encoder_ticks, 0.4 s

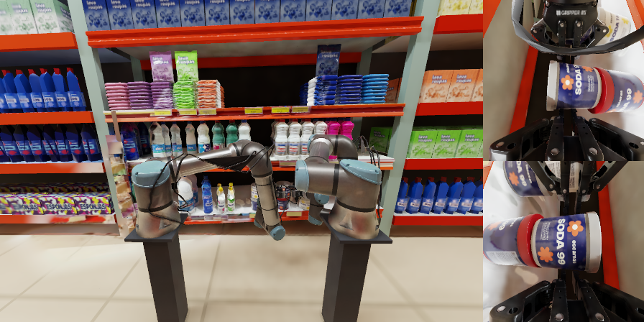R joints 65 -8 114 -269 -49 80, 613 -296 -228, 93 29 -22, 21 5 98, 16. L joints 25 -7 84 -244 -46 -106, 588 -171 -224, 92 -34 -17, -20 -5 -98, 15. Camera -559 14 277, 97 4 -25, 4 -100 -2
2785,1959,3344,-1016,1496,2954,16,2327,1972,3004,-727,1528,840,15

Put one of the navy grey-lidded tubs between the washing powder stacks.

2794,1954,3348,-1021,1487,2958,15,2327,1972,2995,-717,1528,841,15
